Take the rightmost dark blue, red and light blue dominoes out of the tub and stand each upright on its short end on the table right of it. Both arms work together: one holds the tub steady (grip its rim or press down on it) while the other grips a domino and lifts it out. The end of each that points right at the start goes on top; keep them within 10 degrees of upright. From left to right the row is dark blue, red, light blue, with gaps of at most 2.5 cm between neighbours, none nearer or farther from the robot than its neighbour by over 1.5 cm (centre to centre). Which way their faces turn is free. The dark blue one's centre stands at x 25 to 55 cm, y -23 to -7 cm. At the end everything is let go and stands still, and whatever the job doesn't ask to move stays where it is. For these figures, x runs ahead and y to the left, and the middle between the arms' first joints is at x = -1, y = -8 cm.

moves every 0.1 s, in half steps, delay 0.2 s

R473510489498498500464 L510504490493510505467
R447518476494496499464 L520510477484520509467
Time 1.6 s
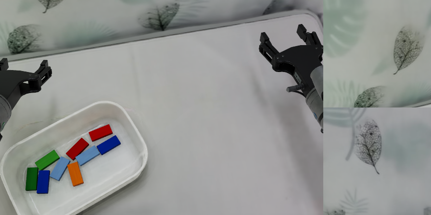C565 R553651358474524593596501527063e586617229 L441653342502556583600501496063e439615220

R451514479496496499477e517496505 L517504483487516506480e447480511
R468512484497498495494e509496506 L517504483487518506500e445476513
R453518477495498495500 L516508476484524511500
R454512482 L515504482488516508500
R463512481498498500500 L517504483489516506500
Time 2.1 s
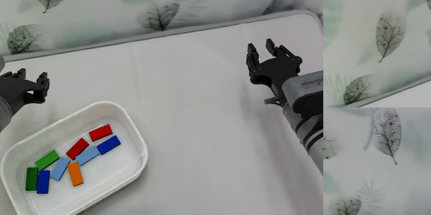C565 R539656352471529591595500531028e588617230 L446656336512567573597507479031e431611223

R448518472494496497500e504498513 L522508478484522509500
R454514476494496499500e513494521 L515504482486516508500
R463506479498498498500 L517504483486516508500
R456514472496498497500 L521510475484522509500
R452510473496496499500e499498516 L517506483489518506500
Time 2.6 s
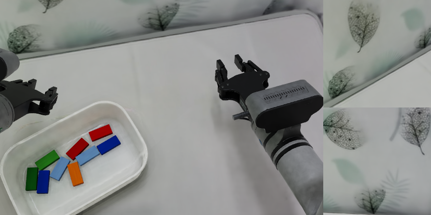C565 R529659347469532589594500533028e588616233 L449657331516575564593509465031e425607228

R458508474490496500500e515492531 L515506482487516506500
R455508468486492498500 L521508475482522509500
R460506473487494502500 L519504483488518508500
R462506471488494500500 L517504483489516506500
R456510462484492497500 L521508475482522509500
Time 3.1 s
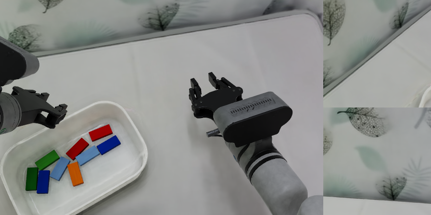C565 R517662339465539585593502538028e588616237 L454659326521584550585510448031e422602235

R459506468488492500500e509486540 L517504483486518508500
R465504469488492500500e508484544 L519502485489516506500
R460504462484490497500 L519510475484520509500
R463502467488492500500 L518504481486518508500
R465502467488494500500 L517504483489516506500
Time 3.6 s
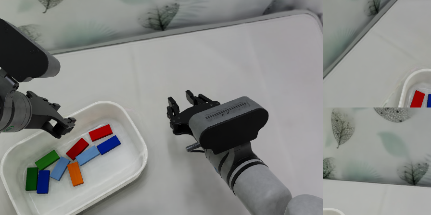C565 R506664329459550577590506544028e588613245 L459662320521591535574508434031e423597242

R464506463486494500500 L516506480486518508500
R456502462487492502500e487486536 L518506481487518506500
R478502478492494499500e494486532 L512500492493510503500
R486498487496496497500 L510500492493506503500
R486502485494498499500 L510502490493508503500
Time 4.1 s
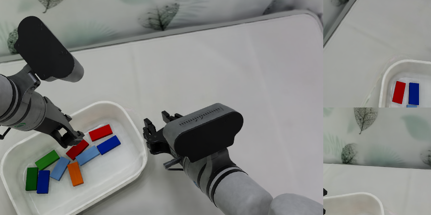C565 R497665320455558568587511549028e586611251 L462663315520596521563504423031e426593250

R477500482494496501500e492490523 L512502490493510503500
R480498484494496501500e493488525 L510504492493508503500
R490498490 L511502494496506501500
R493500493496498499500 L509502494498504502500
R492502490 L507502493498504502500
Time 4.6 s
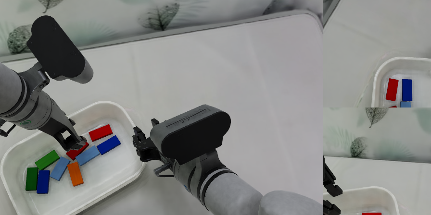C565 R493665317453561563585513551028e584609256 L464664313518597515558502419031e428591253

R489498492498498500500 L507502495496504501500
R490500490496498499500e495488519 L507502495496506501500
R490500490e496486522 L507500495
L505500497
L505500497
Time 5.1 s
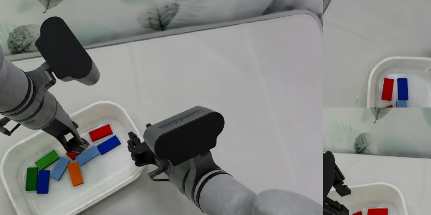C565 R490665314452564561584514552028e583608258 L465664312518598512555500417031e429590255

L504500499
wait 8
R497514506
R494526509
R491526506
R487520502
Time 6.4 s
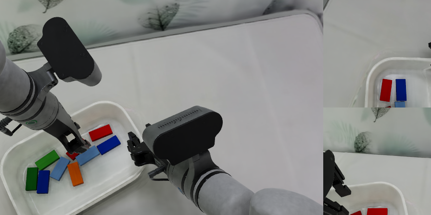C565 R491667315453564561585514551028e582607259 L465664312518598512555500416031e430590255

R491514503
R492512501e494492513
R493512503e493490515
R495508505
R499510506
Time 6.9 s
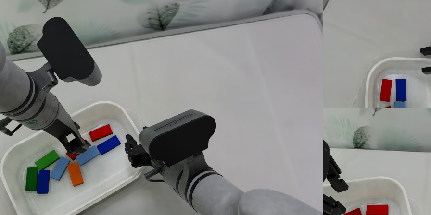C565 R489672316452564560585515551028e580607260 L465664312518598512555500416031e430590255

R495510503
R494508501
R494504499
R494500497e498494510
R496500497e498494510
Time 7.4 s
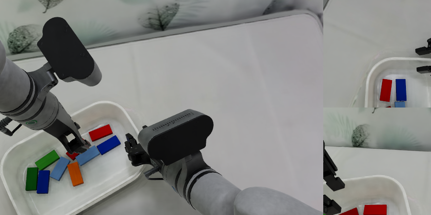C565 R489674317453564561585514551028e579607260 L465664312518598512555500416031e430590255

hold
hold
hold
hold
R502500502500500500472
R502500502500500500472
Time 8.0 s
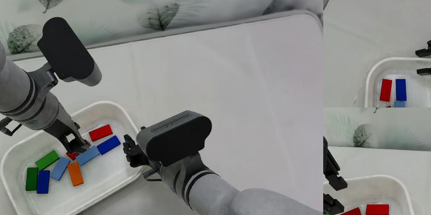C565 R488674317452564561584514552028e579606261 L465664312518598512555500416031e430590255

R500500500500500500485
hold
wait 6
L514522515508502501500
L527544531518502503500
L527548529518502503500
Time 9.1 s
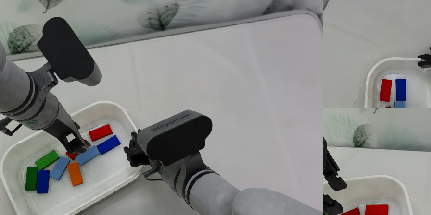C565 R488674317452564561584514552004e579606261 L466665313518598513555501416031e430590254

L519546522512500502500
L510542514506500501500
L506538509
L505528509502500502500
L505520507
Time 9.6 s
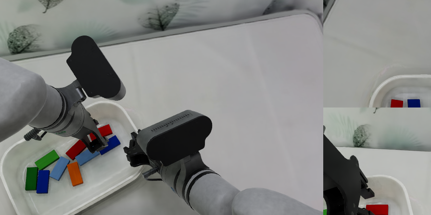C565 R488674317452564561584514552004e579606261 L471676318516596523553511416031e435596252

L503518505
L499516504
L499514504
L499510504
L499510504
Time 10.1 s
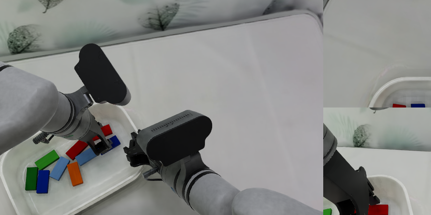C565 R488674317452564561584514552004e579606261 L472682320516596523553512416031e438597253

L499512504
L500510502
L498508500
L496506497
L494506497
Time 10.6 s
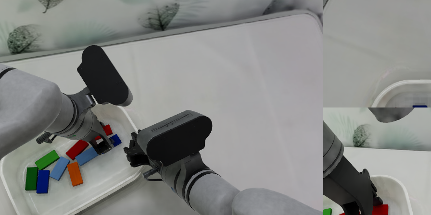C565 R488674317452564561584514552004e579606261 L473683321516596524553512416030e439597253

L495506495
L495506495
L495506495
L495506495
L495506495
L495506495
L495506495
L495506495
L495506495
L495506495
L497506491
L500504488
L503504484
L501506482
L498500487
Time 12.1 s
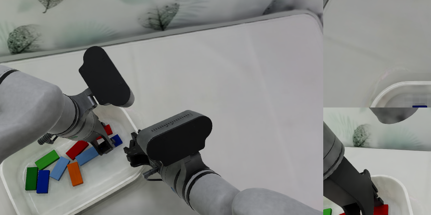C565 R488674317452564561584514552004e579606261 L474683320516596524553512416030e439598252

L495492491
L499494484493498495500
L502498476487498492500
L501502474485498491500
L503498482489500494500
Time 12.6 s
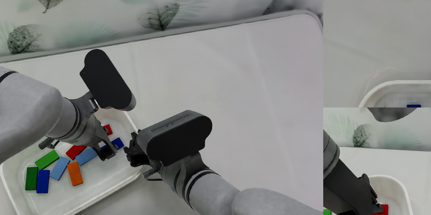C565 R488674317452564561584514552004e579606261 L475682316518596520553508416030e438598252

L499498492494498497500
L498504498
L496512501
L496514499e497496504
L498512500e497496504
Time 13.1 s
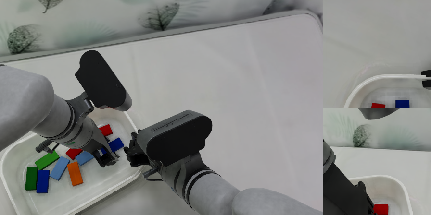C565 R488674317452564561584514552004e579606261 L476683313522597514554500416030e438597253

L497510504
L498506502
L500502500
hold
hold
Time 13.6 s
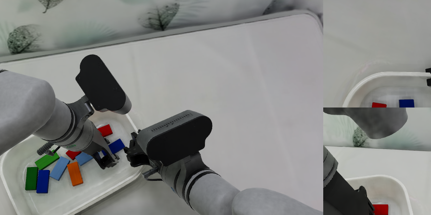C565 R488674317452564561584514552004e579606261 L476685313522597514554500416030e438597253

hold
L498502500500500500483
L498502500500500500483
L498500500500500500490
L500500500
hold
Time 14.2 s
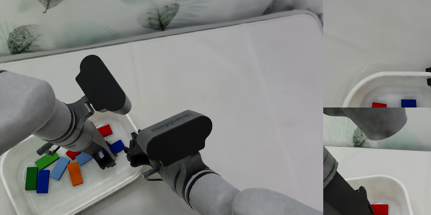C565 R488674317452564561584514552004e579606261 L476686313522597514554500416018e437597252

hold
L498500500500500500506
hold
L496482497501500496500
L493466495503500494500
L487450496506500489500
L487442492509500481500
L491442492512500476500
L494446491515502474500
